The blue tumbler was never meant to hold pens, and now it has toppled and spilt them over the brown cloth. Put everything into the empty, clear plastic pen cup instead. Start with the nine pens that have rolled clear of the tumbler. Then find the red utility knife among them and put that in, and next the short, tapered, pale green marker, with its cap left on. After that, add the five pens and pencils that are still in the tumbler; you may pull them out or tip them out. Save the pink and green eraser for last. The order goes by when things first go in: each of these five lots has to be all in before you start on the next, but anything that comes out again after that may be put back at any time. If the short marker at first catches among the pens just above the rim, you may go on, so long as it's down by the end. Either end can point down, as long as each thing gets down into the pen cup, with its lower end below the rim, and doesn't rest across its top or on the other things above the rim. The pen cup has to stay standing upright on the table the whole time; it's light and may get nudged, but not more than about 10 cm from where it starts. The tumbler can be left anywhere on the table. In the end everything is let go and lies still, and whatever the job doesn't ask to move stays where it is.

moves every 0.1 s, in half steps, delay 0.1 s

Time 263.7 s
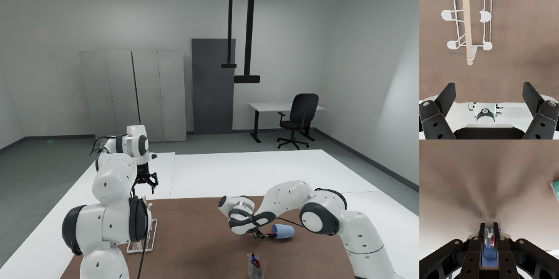C521 R573742490567574506491500600015e601633411 L417665477505599485599497511088e428609370

R524506506
R522504506
R518502505
R512500505
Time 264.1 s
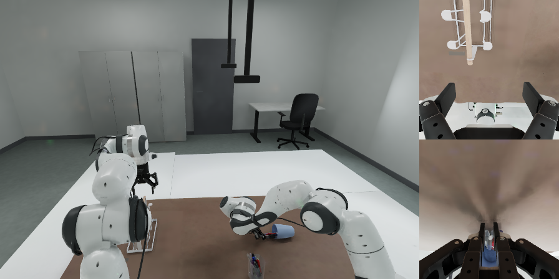C521 R576743490567574506491501600015e602632411 L417665477505599485599497511088e428609370

R508500507
R508500507
R506500506
R506500506
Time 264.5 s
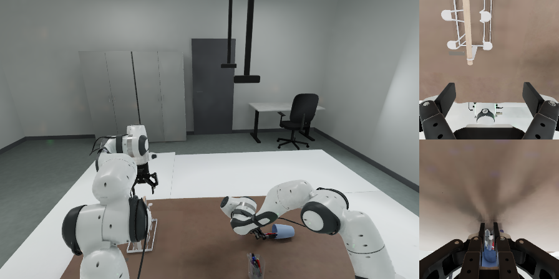C521 R576743490567574506491501600015e602632411 L417665477505599485599497511088e428609370

R506500504
R504500502
hold
hold
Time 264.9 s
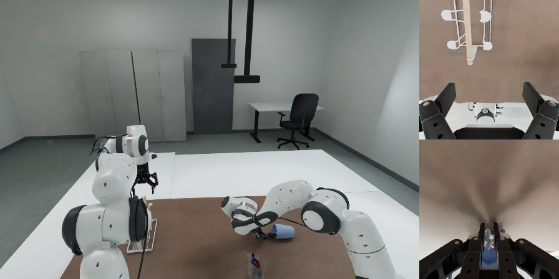C521 R577744491567574506491500600015e602632411 L417665477505599485599497511088e428609370

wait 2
R498498504500500500495
R498496506500500500495
R498496506500500500485
R498496506500500500490
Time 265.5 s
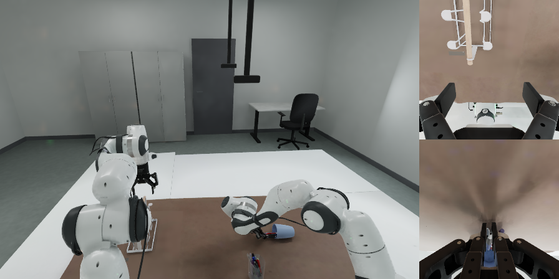C521 R577743491567574506491500600010e602632411 L417665477505599485599497511088e428609370

R498498506500500500490
R498500506500500500495
R498500506500500500495
R498500504500502500495
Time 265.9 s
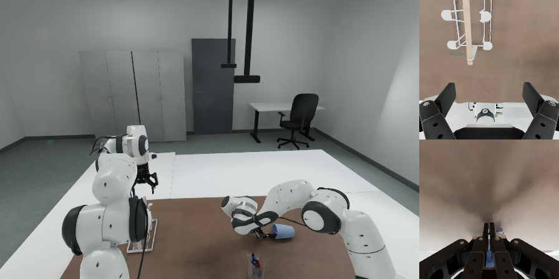C521 R577743491567574506491500600005e602632411 L417665477505599485599497511088e428609370

R498500504
R498500504
R498500504
hold
R484502499
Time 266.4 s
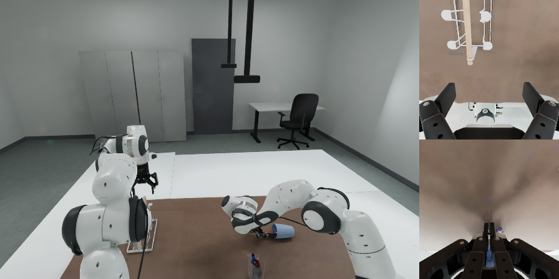C521 R577743491567574506491500600005e603632411 L417665477505599485599497511088e428609370

R472502496
R470502494
R464506492
R465508490
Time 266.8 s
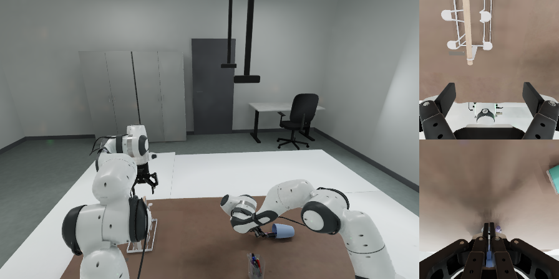C521 R575742492566575507491499600005e602632411 L417665477505599485599497511088e428609370

R467510490
R469510488
R469510488
R469510488
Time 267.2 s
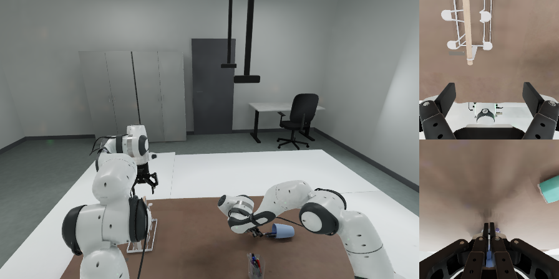C521 R572742492566574508490499599005e601633412 L417665477505599485599497511088e428609370

R471510488
R477510486
R483510487
R487510487
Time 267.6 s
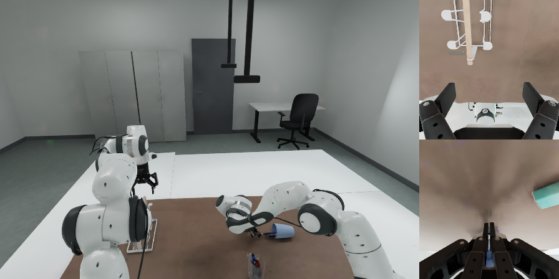C521 R570742492566574508489499599005e599635412 L417665477505599485599497511088e428609370

R487508487
R487508487
R489508487
R491508489
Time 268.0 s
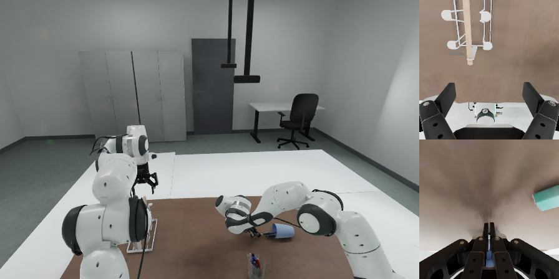C521 R569742492567574507490500599005e599635412 L417665477505599485599497511088e428609370

R494506494
R498502496
hold
hold
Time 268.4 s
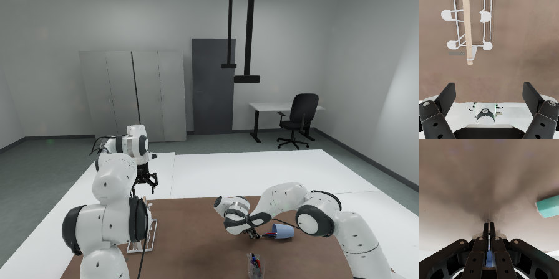C521 R568743490567574506491500600005e598636413 L417665477505599485599497511088e428609370

hold
hold
hold
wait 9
R502498500500498500517
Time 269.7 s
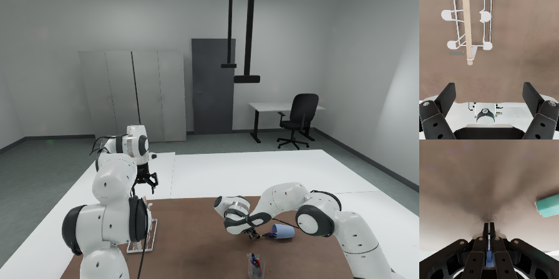C521 R568743490567574506492500600005e598636413 L417665477505599485599497511088e428609370

R502498500500498500517
R502498500500498500517
R502498498500498500508
hold
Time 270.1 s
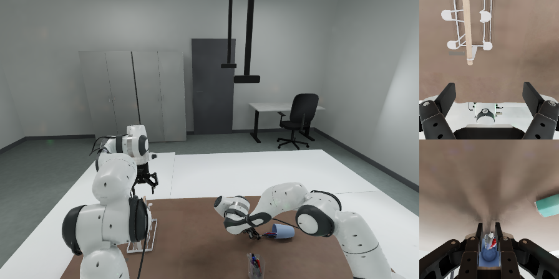C521 R568743491567574506492500600022e598636413 L417665477505599485599497511088e428609370

hold
hold
hold
hold
hold
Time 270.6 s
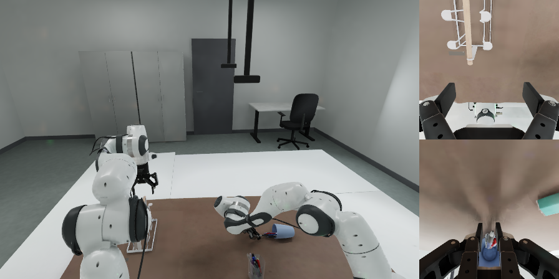C521 R568743490567574506492500600022e598636412 L417665477505599485599497511088e428609370

hold
R508502505500502500500
R514502507
R520502507500504500500
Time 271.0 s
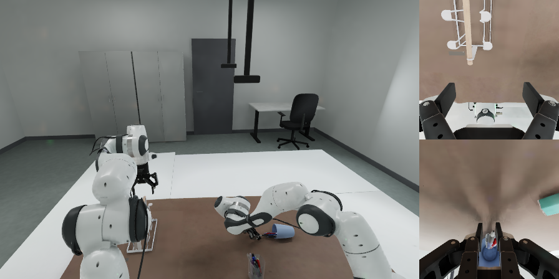C521 R568743490567574506492500600022e598636412 L417665477505599485599497511088e428609370

R516502505
R516500503
R518502503
R520502503
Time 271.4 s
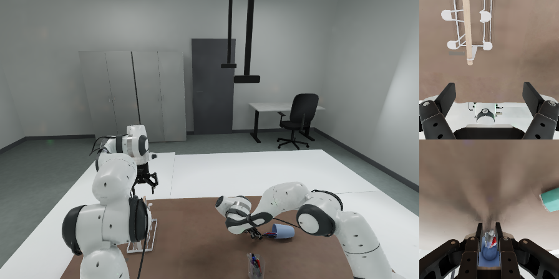C521 R571743491568574505492500600022e599635412 L417665477505599485599497511088e428609370

R522502506
R516502505
R510502505
R506502504
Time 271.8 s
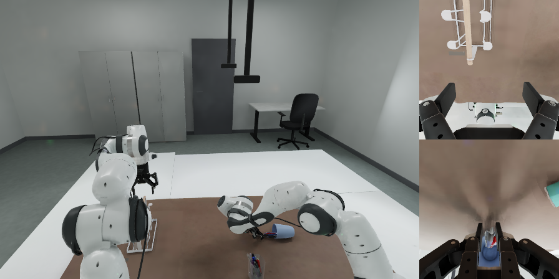C521 R573743491567574505493500600022e600634412 L417665477505599485599497511088e428609370

R504502504
R504502504
R504502504
R502500502
hold
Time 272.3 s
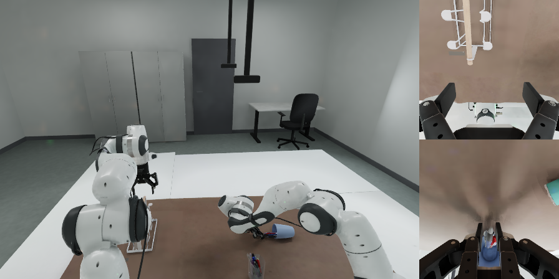C521 R574743491567574505493500600022e600634412 L417665477505599485599497511088e428609370

hold
hold
hold
hold
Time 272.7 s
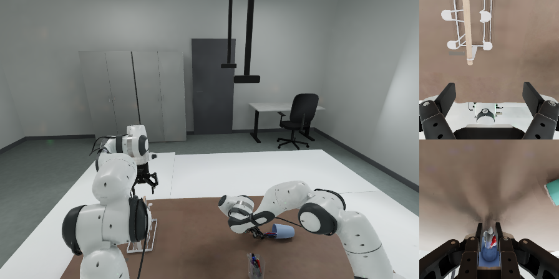C521 R573743491567574504493500600022e600634412 L417665477505599485599497511088e428609370

hold
hold
R502500500500502500478
R502500500500502500478
R500500500500500500478
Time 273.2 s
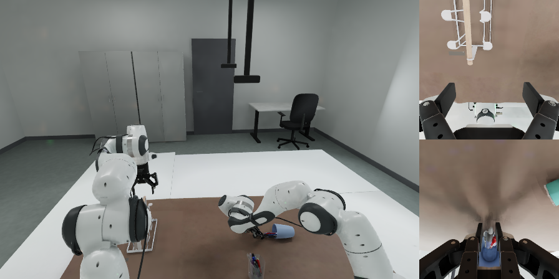C521 R573743491567574504493500600016e600634412 L417665477505599485599497511088e428609370

R500500500500500500491
R498500500500500500491
R500500500500500500491
hold
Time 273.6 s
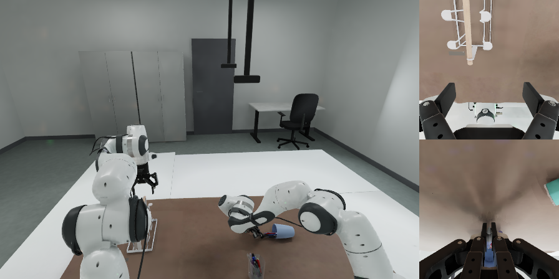C521 R573743491567574504493500600009e601634413 L417665477505599485599497511088e428609370

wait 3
R496492500
R492484499
R468482498
R446482496
R422478495
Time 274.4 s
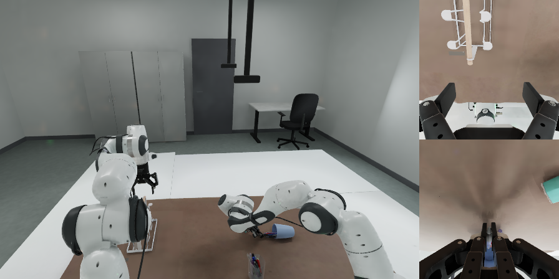C521 R572742491566575505493500600009e600634412 L417665477505599485599497511088e428609370

R404476497
R392480499
R404454493492502505491
R420426490485500515491
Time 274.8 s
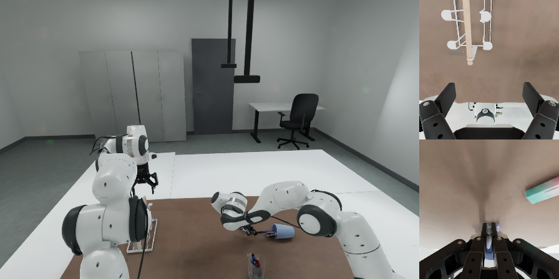C521 R561735489566575507491499600009e598635411 L417665477505599485599497511088e428609370

R445402484478496527491
R463386479473494536491
R478376466471490544491
R489370453469488546491
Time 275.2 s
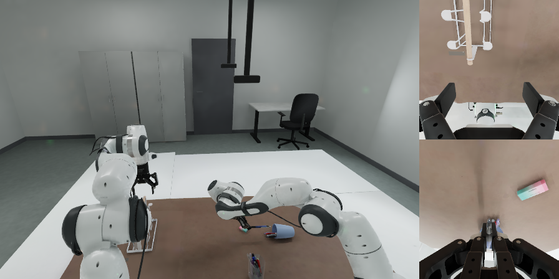C521 R553722488556583501488507599009e599632409 L417665477505599485599497511088e428609370

R496374438471486546491
R499378426471484546491
R502386416473484546491
R502392410475482546491
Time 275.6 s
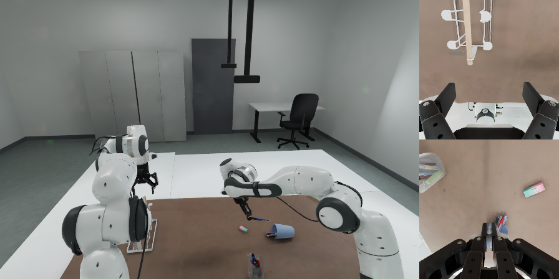C521 R551701480535593492478517596009e610621402 L417665477505599485599497511088e428609370

R503400404477482549491
R503406400479482549491
R503418398482484551491
R505424396482484551491
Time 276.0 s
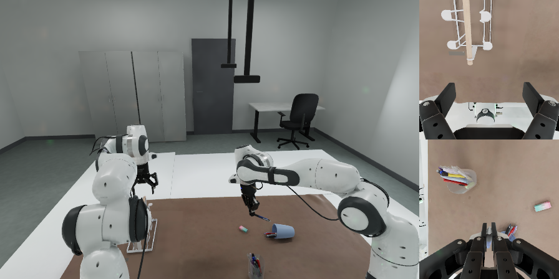C521 R551684467514597482464522591009e620612390 L417665477505599485599497511088e428609370

R505440398484484551491
R505450402487484549491
R505468428491490539491
R503478430491490541491
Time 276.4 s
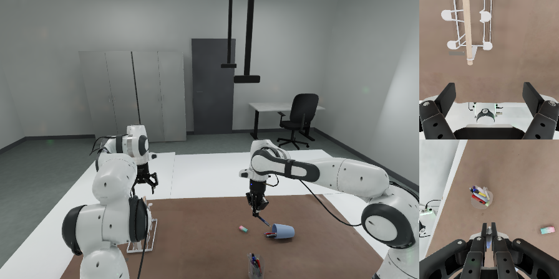C521 R551674452493596474451519585009e629607376 L417665477505599485599497511088e428609370

R499482428491488545491
R498488446492492536491
R500492446493492540491
R496494448493492542491
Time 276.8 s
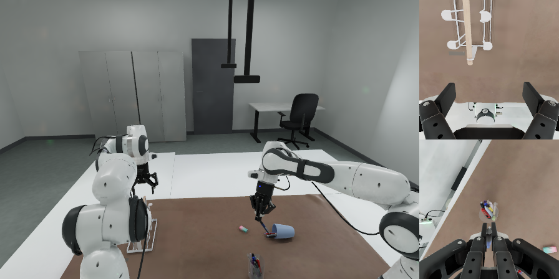C521 R551672443478592469443514581009e634606365 L417665477505599485599497511088e428609370

R495496456493492538491
R497500460495494538491
R494502466495494538491
R490504469496494536491
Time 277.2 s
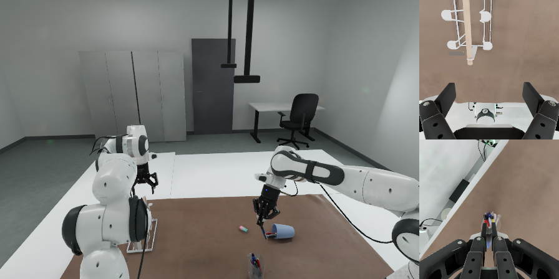C521 R551673436465587464438507578009e638606359 L417665477505599485599497511088e428609370

R492502475496496530491
R489502481496498526491
R489502485498498522491
R489502489499498520491
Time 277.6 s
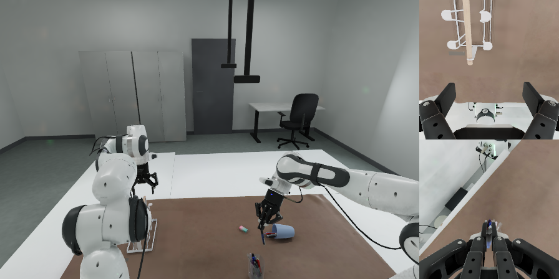C521 R552675433456581462435501576009e640606355 L417665477505599485599497511088e428609370

R489502489499498520491
R489500491497500518491
R488494493497500516491
R488490497499502512491
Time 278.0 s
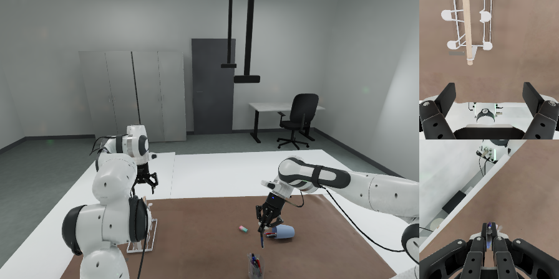C521 R552678432453579460434498575009e641606354 L417665477505599485599497511088e428609370

R488484497499502510491
R486482499499502510491
R486482497499502510491
R488482499499502510491
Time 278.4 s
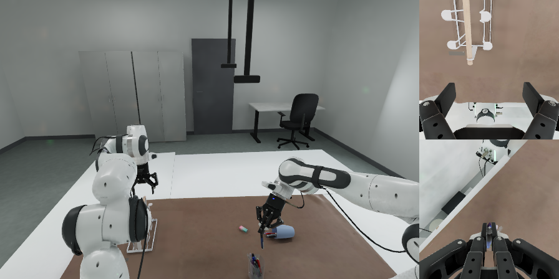C521 R551678431452578460434497575009e641606354 L417665477505599485599497511088e428609370

R492486499499500508491
R496492500
R498496500
hold
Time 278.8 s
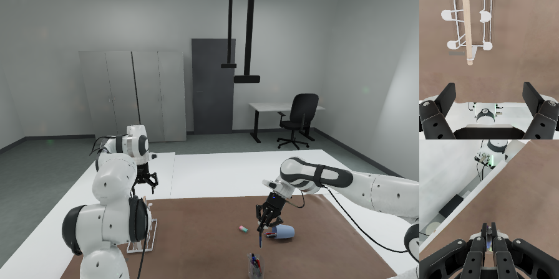C521 R550676431448576460434495575009e642606354 L417665477505599485599497511088e428609370

hold
hold
R508516495500496504491
R519530491499492510491
R519556491499494510491
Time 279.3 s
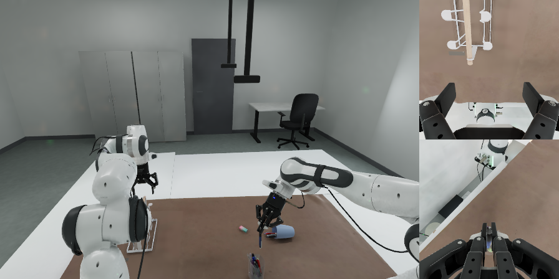C521 R550677431448575460433494574009e642606354 L417665477505599485599497511088e428609370

R514574495500498506491
R508586495
R502590494
R501590492
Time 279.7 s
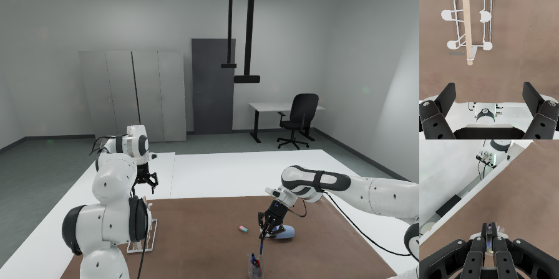C521 R553687430446573459433491573009e643606354 L417665477505599485599497511088e428609370

R500586494
R498566498
R496560500
R494552502
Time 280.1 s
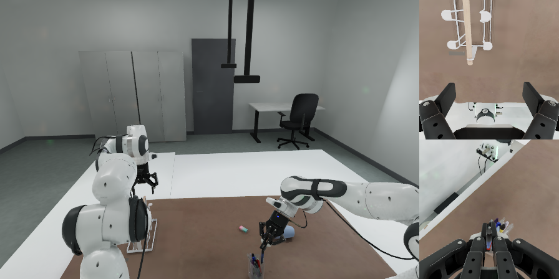C521 R554699428445573460433491574009e643606355 L417665477505599485599497511088e428609370

R492548501
R492544501
R492536503
R490532503
